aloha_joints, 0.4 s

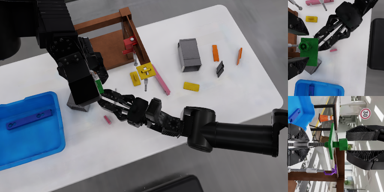R joints -36 -31 82 -82 -41 -28 -12, 489 76 200, 68 73 1, 73 -68 0, 13. L joints -114 21 -123 -74 10 -40 -66, 492 78 304, 0 -1 -100, -8 100 -1, 46. Camera 227 17 817, 33 -11 -94, -32 -95 0
[-1.985, 0.375, -2.144, -1.286, 0.182, -0.701, -1.153, 0.44, -0.626, -0.543, 1.426, -1.431, -0.708, -0.489, -0.207, 0.13]

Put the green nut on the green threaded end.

[-2.005, 0.396, -2.155, -1.360, 0.237, -0.543, -1.169, 0.46, -0.626, -0.543, 1.426, -1.431, -0.708, -0.489, -0.207, 0.00]
